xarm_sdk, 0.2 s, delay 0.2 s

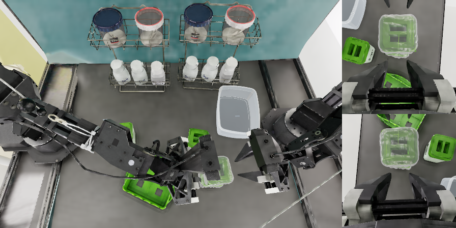R -159 -188 176, -7 58 -81, 99 11 0, 30. L -168 -68 177, 7 -59 -81, -99 -11 -1, 33. Camera -258 -1 701, 45 0 -89, -2 -100 -1
right.set_servo_cartesian([-158.6, -187.7, 176.3, -179.8, -35.9, 96.3])
right.set_gripper_position(403)
left.set_servo_cartesian([-168.2, -67.5, 177.2, -179.3, -36.3, -84.3])
left.set_gripper_position(450)

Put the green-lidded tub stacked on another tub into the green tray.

right.set_servo_cartesian([-156.0, -174.1, 151.2, -180.3, -35.3, 96.2])
right.set_gripper_position(392)
left.set_servo_cartesian([-165.5, -80.6, 145.7, -178.6, -35.3, -84.7])
left.set_gripper_position(433)
